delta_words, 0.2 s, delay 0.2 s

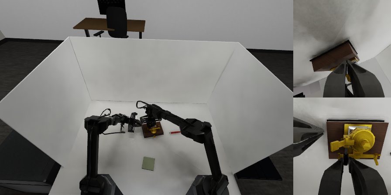R 51 838 517, -1 100 2, 98 1 21, 10. L -18 881 551, 69 70 15, 16 -36 92, 0. Camera 943, 2 72 70, 100 -3 0

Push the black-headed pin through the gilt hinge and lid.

R right 0 tipaway 0 close 2 L right 14 down 18 away 1 tipaway 0
